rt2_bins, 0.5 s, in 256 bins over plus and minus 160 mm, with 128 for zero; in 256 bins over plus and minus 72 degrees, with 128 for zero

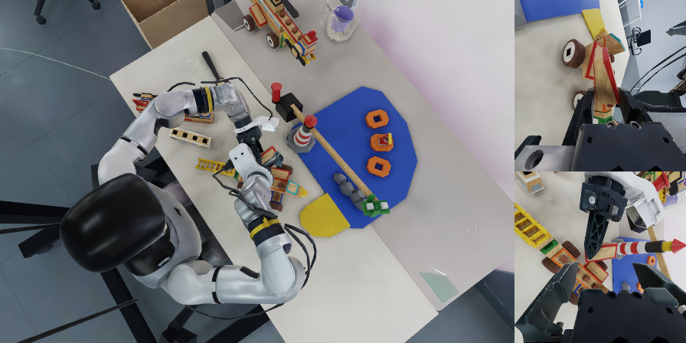R 292 -20 150, 48 34 -81, 87 -14 47, 81. L 298 3 99, -18 -86 -47, -47 -35 81, 31. Camera 177 -135 900, 11 15 -98, 78 -63 0

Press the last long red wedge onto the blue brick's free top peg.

0 130 127 128 127 127 128 0 127 128 128 128 128 128 255
